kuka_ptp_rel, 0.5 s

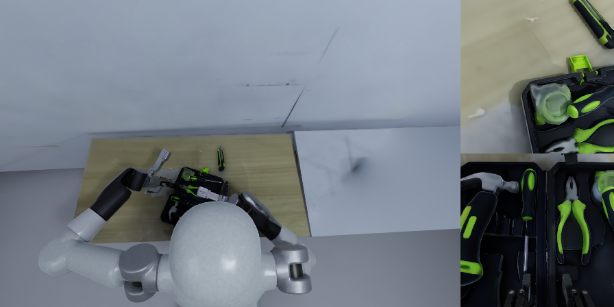R joints 9 21 -44 -121 -12 64 44, 283 64 68, 21 61 -77, 95 -32 0, 38. L joints -48 72 66 -105 -84 55 -2, 391 248 69, 23 -36 -91, -51 -84 20, 41. Camera 45 -29 1193, 41 -3 -91, -3 -100 1

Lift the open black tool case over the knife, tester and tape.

R: PTP_REL {A1 -3.26, A2 -0.24, A3 0.93, A4 1.70, A5 -2.41, A6 -3.82, A7 0.11}
L: PTP_REL {A1 1.40, A2 -1.63, A3 1.54, A4 2.62, A5 3.20, A6 -2.80, A7 -2.37}
L: GRIP(39.6)
